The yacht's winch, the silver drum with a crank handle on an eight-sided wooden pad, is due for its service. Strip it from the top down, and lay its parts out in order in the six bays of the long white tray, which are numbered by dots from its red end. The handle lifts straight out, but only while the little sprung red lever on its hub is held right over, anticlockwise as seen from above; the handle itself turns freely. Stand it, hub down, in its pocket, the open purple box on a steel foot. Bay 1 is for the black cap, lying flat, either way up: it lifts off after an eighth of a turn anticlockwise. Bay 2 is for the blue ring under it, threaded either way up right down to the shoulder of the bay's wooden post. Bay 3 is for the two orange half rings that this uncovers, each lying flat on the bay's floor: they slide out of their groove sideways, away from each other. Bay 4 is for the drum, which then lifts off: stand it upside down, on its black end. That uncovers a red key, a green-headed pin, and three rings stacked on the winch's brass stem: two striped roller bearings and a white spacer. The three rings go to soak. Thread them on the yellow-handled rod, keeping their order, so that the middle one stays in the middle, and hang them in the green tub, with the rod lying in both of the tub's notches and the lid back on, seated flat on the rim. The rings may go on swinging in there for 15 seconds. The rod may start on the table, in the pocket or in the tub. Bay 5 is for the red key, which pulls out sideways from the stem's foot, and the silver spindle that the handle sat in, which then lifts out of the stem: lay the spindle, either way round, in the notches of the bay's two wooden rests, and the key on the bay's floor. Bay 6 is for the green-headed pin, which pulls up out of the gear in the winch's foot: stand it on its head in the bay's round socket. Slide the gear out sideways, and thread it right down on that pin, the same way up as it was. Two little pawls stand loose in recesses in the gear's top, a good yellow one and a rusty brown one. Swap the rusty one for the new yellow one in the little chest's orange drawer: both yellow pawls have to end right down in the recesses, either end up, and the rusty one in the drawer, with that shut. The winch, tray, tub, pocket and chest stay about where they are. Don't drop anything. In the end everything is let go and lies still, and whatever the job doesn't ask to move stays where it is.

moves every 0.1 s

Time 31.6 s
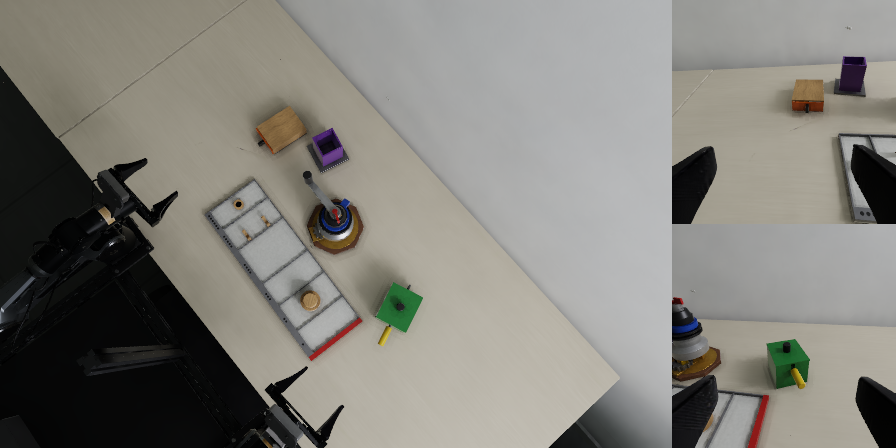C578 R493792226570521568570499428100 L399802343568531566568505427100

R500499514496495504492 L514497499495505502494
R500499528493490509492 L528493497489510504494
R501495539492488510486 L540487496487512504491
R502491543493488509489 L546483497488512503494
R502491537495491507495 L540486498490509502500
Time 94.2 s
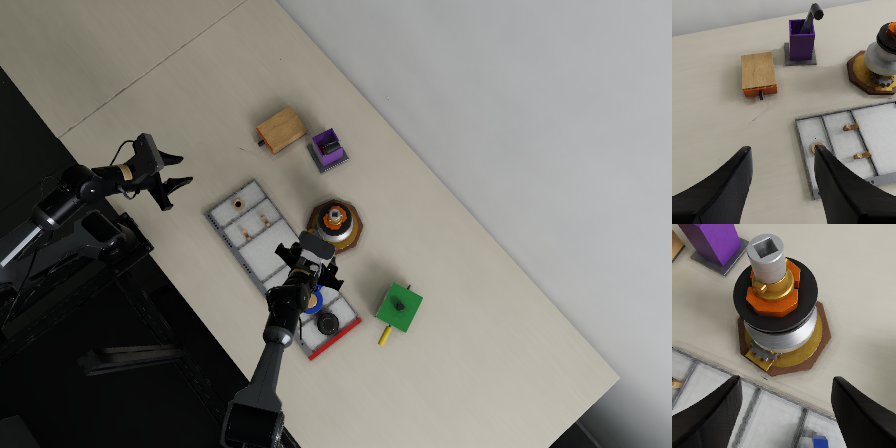C578 R491812302528581551584505447063 L416790343567567533544500410045

R505487525498512497500
R503491517499508498500
R504487522500511497500
R505482530501515495500
R503486523501512495500
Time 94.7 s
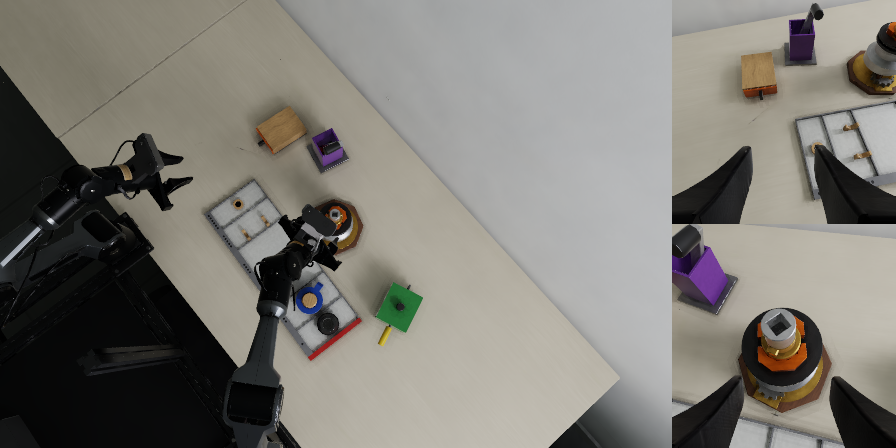C578 R493806313539580546574502433062 L416790343567567533544500410045

R501493511501507497500
R499499502
hold
hold
hold
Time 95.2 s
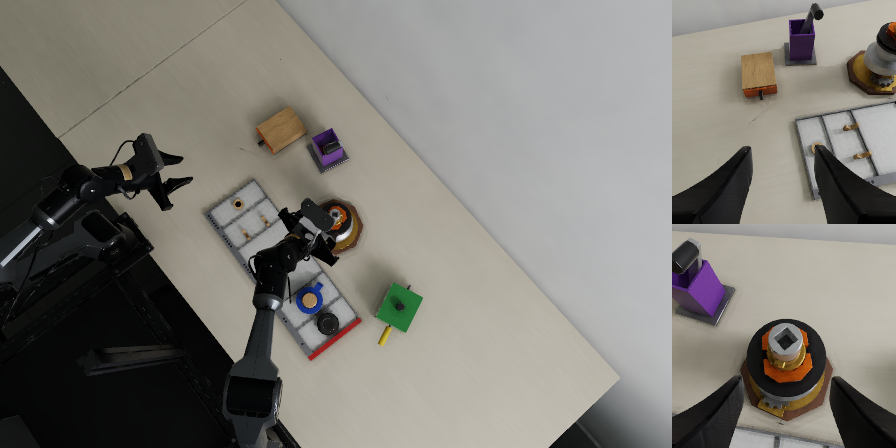C578 R493806315543579544572501430062 L416790343567567533544500410045

hold
hold
hold
hold
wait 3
R504507504499494500500
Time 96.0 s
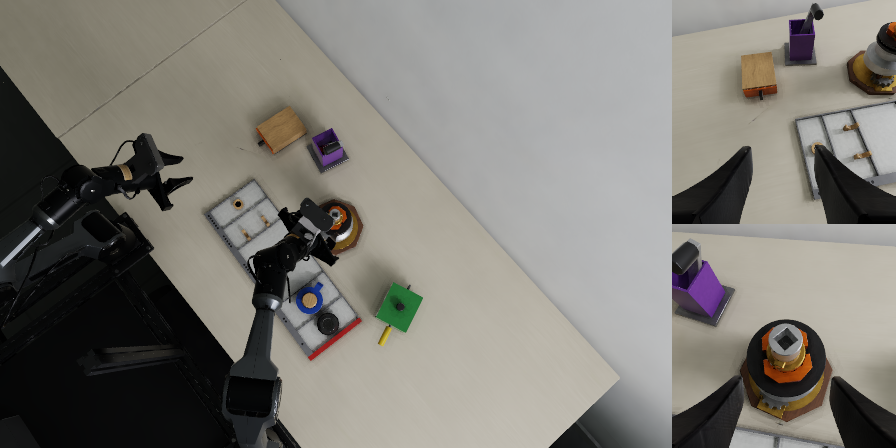C578 R493806315543579544572500430062 L416790343567567533544500410045

R507512507499490499500
R507515509500487499500
R508514508501491500500
R506513506501495501500
R504512505501497501500
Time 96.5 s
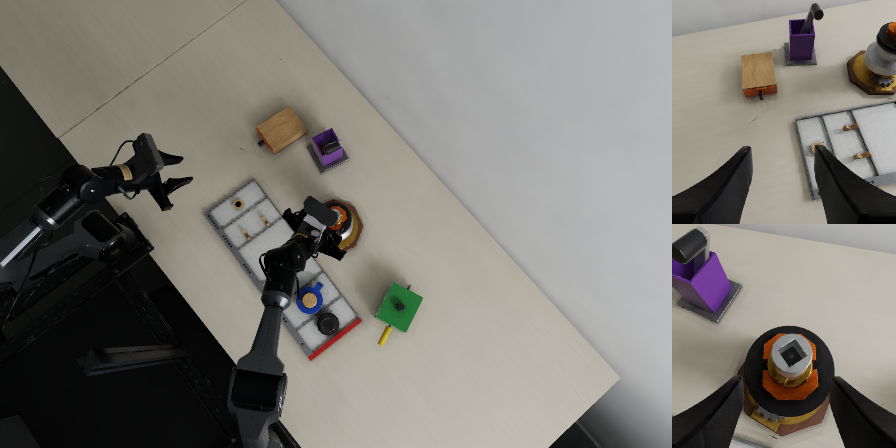C578 R496810318539578548579498439062 L416790343567567533544500410045

R504511504
R504510505
R505509504
R505508504
R504504504
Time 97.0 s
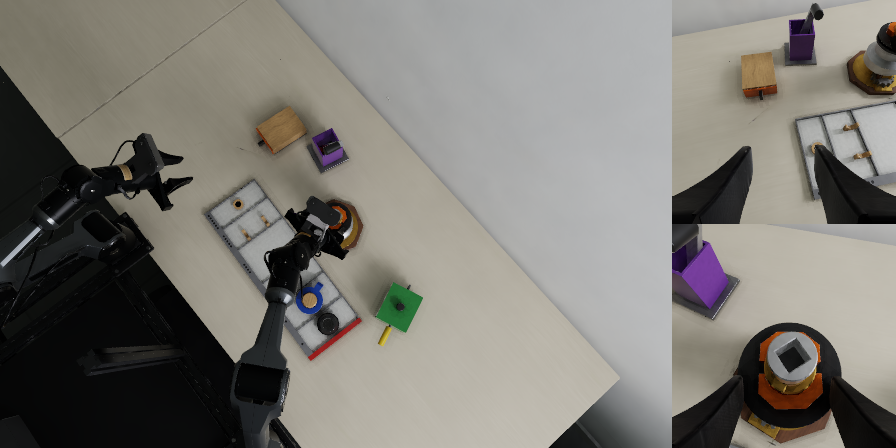C578 R497814318538579548579499439062 L416790343567567533544500410045

R503500504
R503498503
R503499503
R503498503
R503498503
R502499502
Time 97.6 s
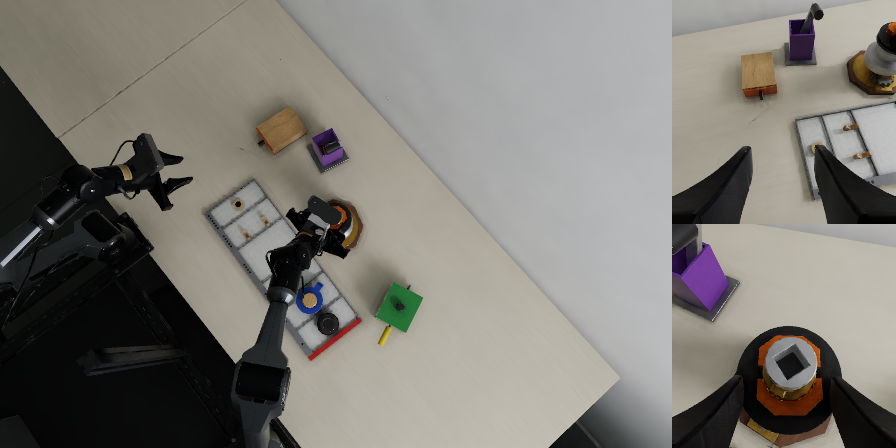C578 R497814319538579549580499440062 L416790343567567533544500410045

hold
hold
hold
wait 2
R500500499499500500495
R500500499499500500495
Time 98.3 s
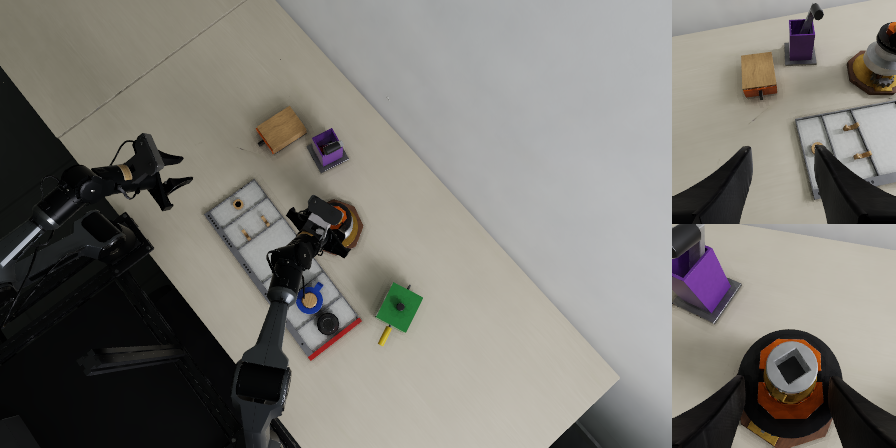C578 R497814319538578550580499440058 L416790343567567533544500410045

R500500499499500501490
R500500499500500501490
R501500499500501500490
R501500500500501500490
R500500500500500500490
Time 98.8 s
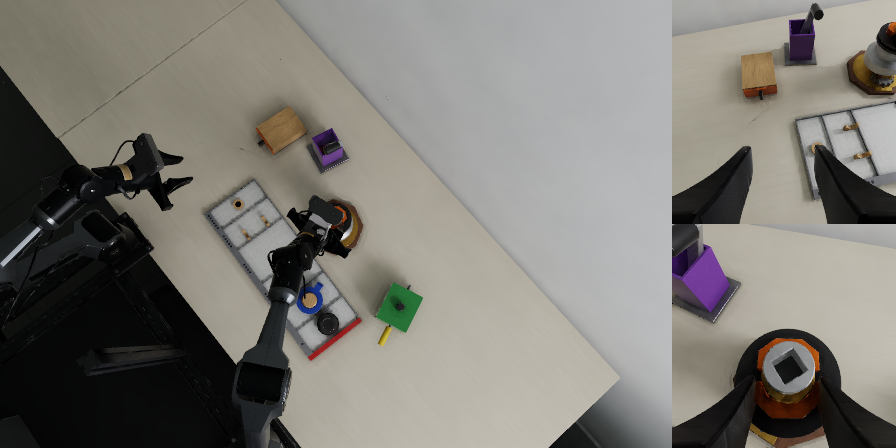C578 R498814319537579549580500440044 L416790343567567533544500410045

R499500500500500500490
R499500500500500500495
R499500500500500500495
R499500500500500500495
R499500500500500500505
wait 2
R495500494
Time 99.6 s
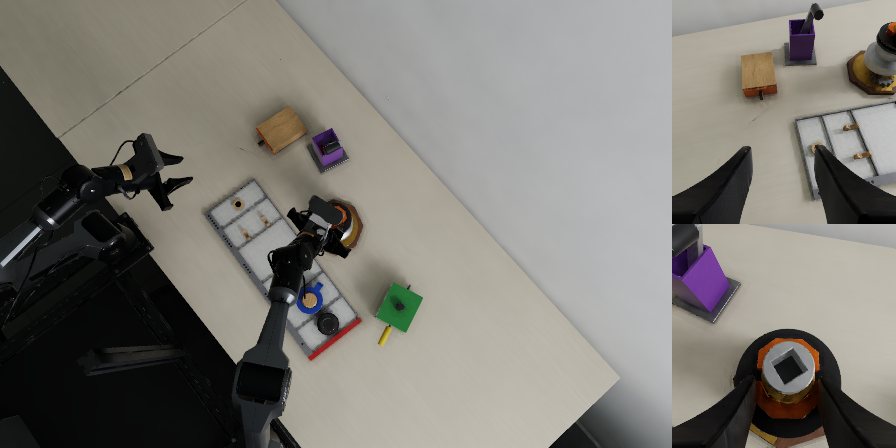C578 R498814319537579549580500440044 L416790343567567533544500410045

R491500487499499501500
R489485484502497501500
R488469485506495500500
R483479483505490500500
R479496479502485501500
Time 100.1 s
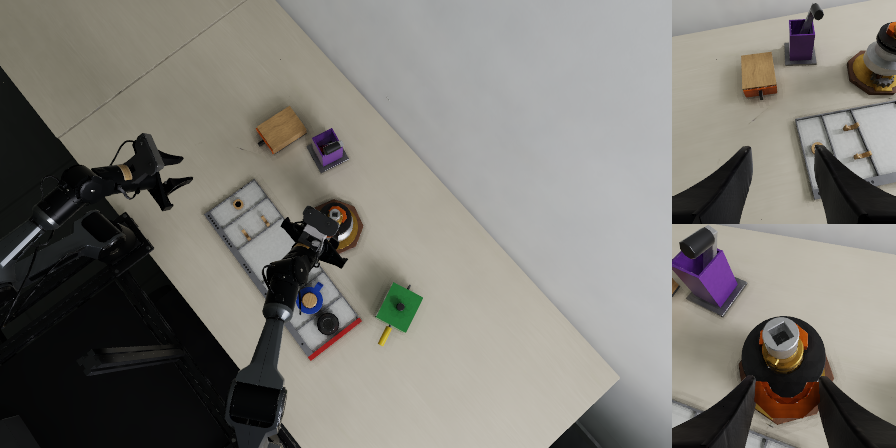C578 R494808312534577553583501444044 L416790343567567533544500410045

R477518477499483501500
R478529477497483501500
R481531478498484500500
R489520485499489500500
R489519485500490500500
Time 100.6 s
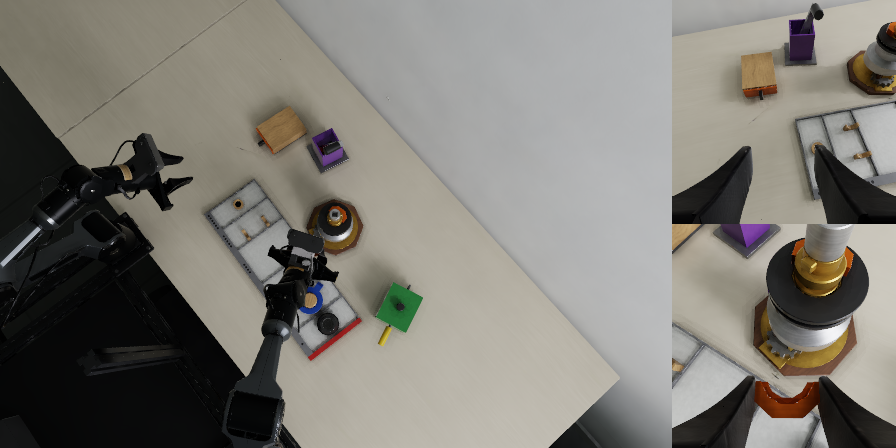C578 R485820303522581555593500463044 L416790343567567533544500410045

R488522484501489500500
R485527480501487500500
R489520485501490500500
R493518490503492499500
R495519493503494499500
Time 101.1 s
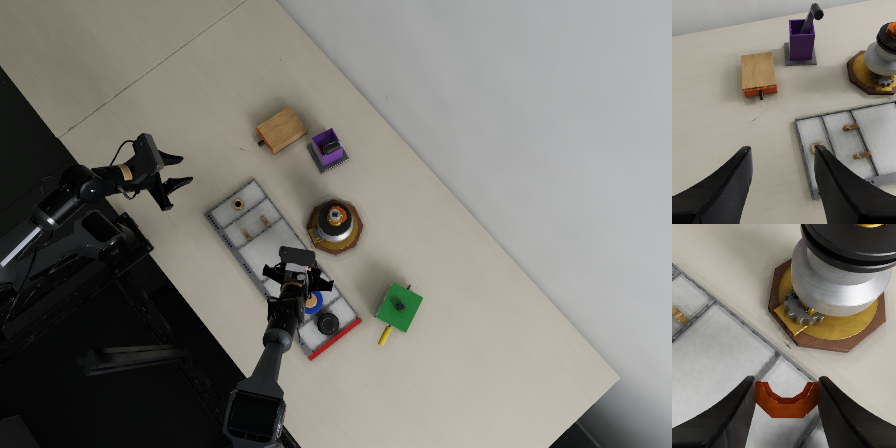C578 R480829297514581558597500477044 L416790343567567533544500410045

R496521493503495499500
R496519493502496499500
R499516495
R501513498
R502512499
